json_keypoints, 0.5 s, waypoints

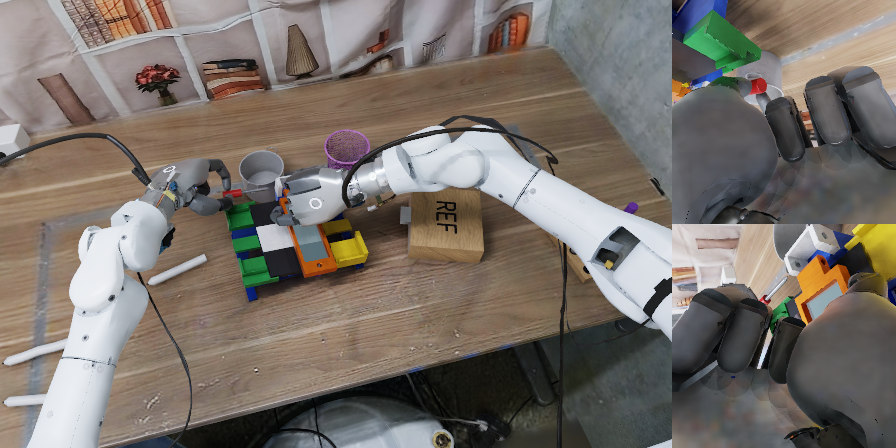R 608 1 99, 70 15 -70, 6 -99 -15, 57, tips -40 -137 230, -36 -203 231, -10 -145 131, 11 -149 125, 27 -153 115. L 657 119 114, 13 -49 -86, 99 11 9, 10, tips -24 155 230, -25 173 231, -4 146 139, 19 148 135, 33 153 123. Camera 48 86 875, 53 -15 -83, -27 -96 0
{"right": {"points": [523.9, -17.1, 182.2, 605.8, 38.7, 104.3, 610.4, -37.3, 92.8], "thumb": [-40.1, -136.8, 230.1], "index": [-36.1, -202.7, 230.6], "middle": [-9.7, -144.7, 131.2], "ring": [10.7, -148.9, 125.2], "little": [27.3, -152.7, 114.7]}, "left": {"points": [641.5, 178.4, 217.3, 671.8, 120.8, 115.3, 641.8, 117.6, 112.7], "thumb": [-23.6, 154.8, 230.4], "index": [-24.7, 173.1, 230.6], "middle": [-3.8, 145.9, 139.3], "ring": [18.6, 147.9, 135.2], "little": [32.7, 152.7, 122.8]}}

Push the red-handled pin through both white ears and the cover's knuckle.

{"right": {"points": [532.4, -17.8, 183.1, 614.3, 16.2, 100.4, 616.3, -17.4, 95.6], "index": [-36.1, -202.5, 230.6], "little": [27.2, -152.8, 114.6]}, "left": {"points": [642.1, 169.5, 219.5, 667.4, 114.0, 115.6, 647.6, 111.9, 113.8]}}
